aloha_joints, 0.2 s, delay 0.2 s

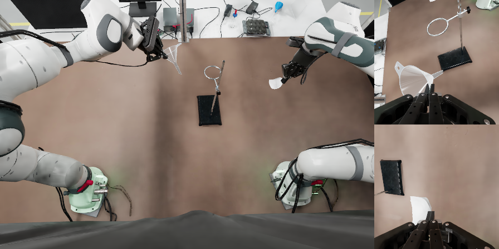R joints 6 -18 -5 -135 13 107 -7, 403 -461 289, -17 23 -96, 3 -97 -24, 1. L joints -15 -5 -20 -118 -38 134 96, 479 106 385, 10 -58 -81, -93 23 -28, 3. Camera -154 22 1054, 40 -1 -91, -3 -100 0
[-0.260, -0.080, -0.345, -2.062, -0.664, 2.338, 1.673, 0.03, 0.109, -0.315, -0.080, -2.354, 0.223, 1.873, -0.130, 0.01]

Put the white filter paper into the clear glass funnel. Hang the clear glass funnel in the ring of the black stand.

[-0.294, -0.037, -0.377, -1.877, -0.538, 2.250, 1.881, 0.00, 0.168, -0.304, -0.049, -2.241, 0.371, 1.787, -0.056, 0.00]
